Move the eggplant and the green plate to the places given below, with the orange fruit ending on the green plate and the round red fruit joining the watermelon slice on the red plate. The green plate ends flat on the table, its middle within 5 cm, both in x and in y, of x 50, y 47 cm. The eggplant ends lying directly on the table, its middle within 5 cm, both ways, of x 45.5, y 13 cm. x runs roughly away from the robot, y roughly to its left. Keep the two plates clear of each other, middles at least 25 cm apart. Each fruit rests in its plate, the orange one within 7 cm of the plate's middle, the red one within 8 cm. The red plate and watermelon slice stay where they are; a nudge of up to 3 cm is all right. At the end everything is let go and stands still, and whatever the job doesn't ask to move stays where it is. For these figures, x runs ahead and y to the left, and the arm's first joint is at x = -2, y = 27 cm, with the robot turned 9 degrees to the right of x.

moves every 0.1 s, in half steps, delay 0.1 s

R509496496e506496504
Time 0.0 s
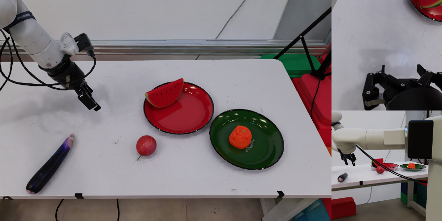C550 R433652380528595513547499412089e337579339

R533488485501504502500e523482516
R567480468501508502500e548464529
R598474450502512504500e573448540
R616474431502516505500e593440546
R624478410502520505500e609438548
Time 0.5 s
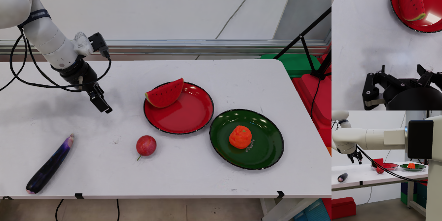C550 R447647373527595513543500410089e347572345

R621488393501522506500e617440542
R611496385499520507500e621446536
R595504383497518508500e618454528
R573508393496518506500e606464521
R551510414498514505500e580474512
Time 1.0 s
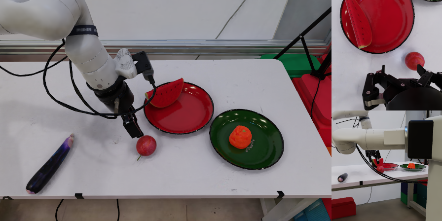C550 R474645346524597507529500404089e373560354

R529508448500508504500e552484508
R512504477e523494503
R502500495
hold
hold
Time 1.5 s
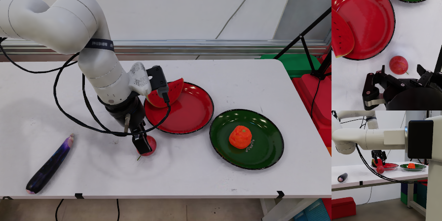C550 R480646337523597506524500403089e383557355

hold
R498512501
R500524500
R500532500
R499532503
R499532503
R498530501
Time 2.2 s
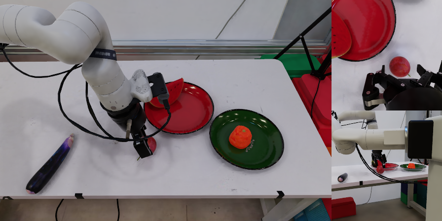C550 R480652337523597506524500403089e384559356

R500524500
R498518501500500500488
R500516500500500500488
R498510501500500500460
R500504500500500500461
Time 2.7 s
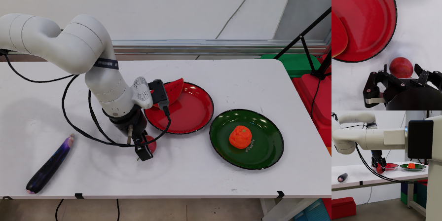C550 R480657337522597506524500403073e384562358

R500500500500500500473
R500500500500500500482
R500500500500500500482
R500500500500500500482
R500488500
R500476500
R501470502
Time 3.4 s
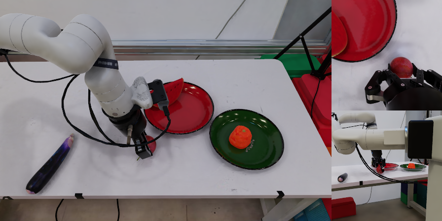C550 R479656337522597506524500403059e384561357

R501470502
R501468502
R501468502
R501474502
R500488500
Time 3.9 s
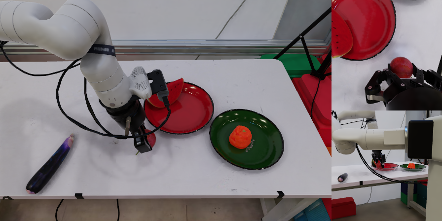C550 R480649338522597506524500403059e384558356

R502496499
hold
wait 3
R507498506499498498490e503504503
R523494522499490498490e517512508
R546492545500478496490e538522516
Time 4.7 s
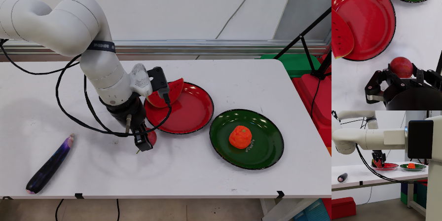C550 R481647339523597506526500403059e385558356

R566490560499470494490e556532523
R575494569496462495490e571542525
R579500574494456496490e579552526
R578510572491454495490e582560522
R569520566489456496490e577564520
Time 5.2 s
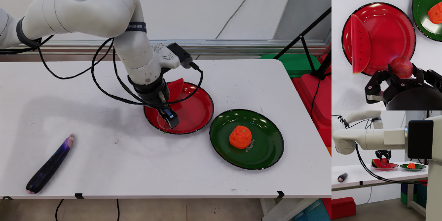C550 R498645356525596511556495417059e399567361

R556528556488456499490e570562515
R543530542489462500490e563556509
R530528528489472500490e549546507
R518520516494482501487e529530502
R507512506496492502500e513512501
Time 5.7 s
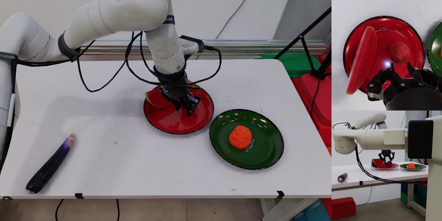C550 R509651368523597511580488441042e414580364

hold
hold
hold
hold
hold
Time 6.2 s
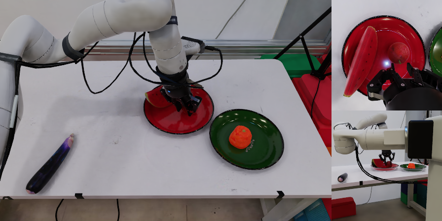C550 R510651368522597510581488443041e415581364

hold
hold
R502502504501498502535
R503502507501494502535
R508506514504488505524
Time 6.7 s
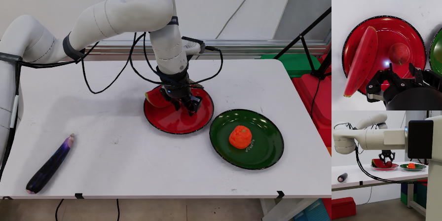C550 R510652369521597510582488443060e417581364

R512510521506482508506
R513512520504482509500
R510506513503488507500
R510506513502490505500e526478490
R511506515502490505500e526476490
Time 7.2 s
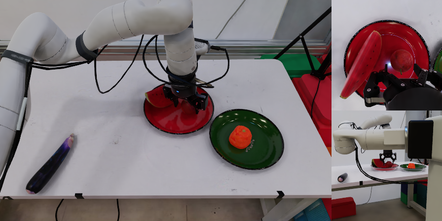C550 R512654373514598516589495454075e425579362

R509506516502490505500
R510506513502490505500
R508506512502490504500
R505504506503494501500
R502504504501498502495
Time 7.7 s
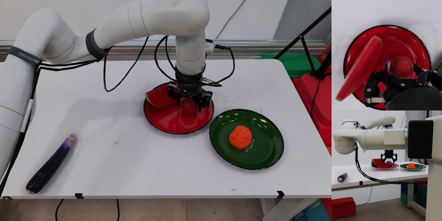C550 R514655376508598519593499462075e430576360

R500506500501500502495e501490497
R502506499500500500466e497490499
R502502499500500500469
R500498500500500500480
R498500501500500500483
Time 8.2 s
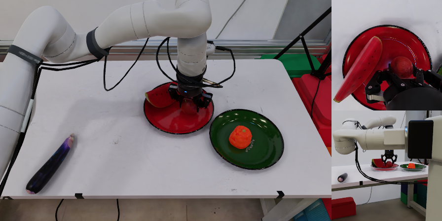C550 R514656376508598519593500463057e431574360

R498500501500500500483
R500500500500500500483
R496490495
R493480490
R492472486
R492474488
R496486495
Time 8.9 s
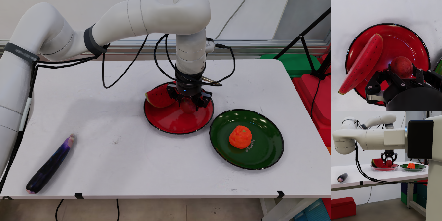C550 R513653374507598519593500462057e430572359

R500496500
R500500500
hold
R495508494
R490516487
R488522483
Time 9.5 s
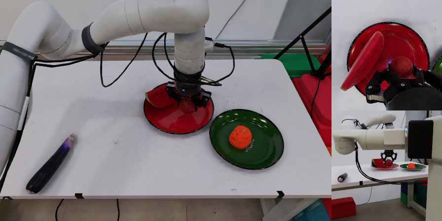C550 R512652373507598519593500463057e429572360

R492518486
R495514494
R497510499e494494501
R498506501500500500520e493492499
R501500502500500500520
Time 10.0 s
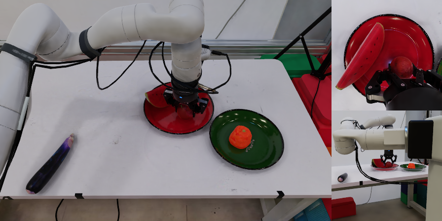C550 R511656371507598519593500462059e428573360

R501498502500500500515
hold
hold
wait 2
R499490498
R497478497
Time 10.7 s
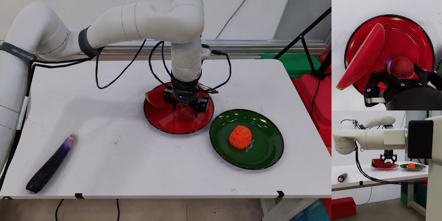C550 R511656371507598519593500462075e427572360

R494470496
R492468497
R493470499
R493470499
R500474489494496487500e460484503
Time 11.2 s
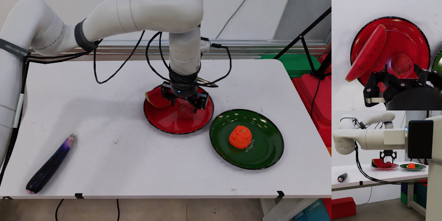C550 R509649370507598519593500462075e426569360

R504480480491492475500e429498512
R498488490494492481500
R499490487492494482500
R506488480489492476500
R501490487492494482500
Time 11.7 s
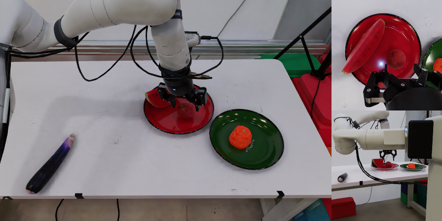C550 R511645366523596513593483468075e414569361

R499490487492494482500
R504488480489492476500
R501492488492494482500
R500492489492494482500
R504486480489492476500
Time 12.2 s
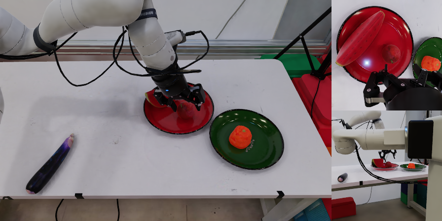C550 R512642362538592508590465475075e400575363

R499490487493494484500
R499492487492492482500
R506486480489492474500
R499492487492494482500
R500492489493492484500
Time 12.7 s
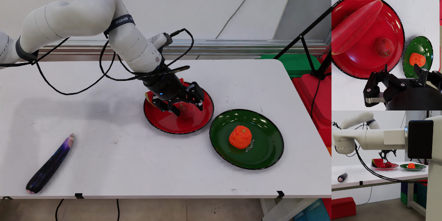C550 R513639357554584504583447484075e387582364

R506486480489492476500
R501490488492494482500
R494500501498496495500
hold
hold
